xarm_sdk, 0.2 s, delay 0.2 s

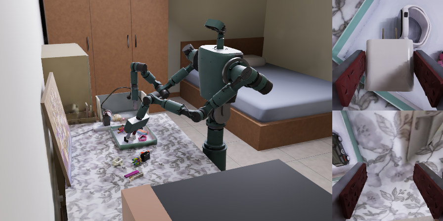R 420 -378 135, 0 -1 -100, -22 -98 1, 43. L 534 -55 71, 26 -40 -88, -85 -53 -1, 41. Camera 949 1675 872, -32 -88 -34, -94 35 0
right.set_servo_cartesian([420.0, -378.0, 134.8, 179.6, -0.2, -12.5])
right.set_gripper_position(422)
left.set_servo_cartesian([534.1, -55.5, 70.7, -179.2, -28.7, -58.6])
left.set_gripper_position(405)

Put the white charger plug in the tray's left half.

right.set_servo_cartesian([420.1, -378.0, 134.9, 179.6, -0.2, -12.4])
right.set_gripper_position(425)
left.set_servo_cartesian([544.1, -53.1, 70.3, -180.0, -29.5, -58.7])
left.set_gripper_position(244)
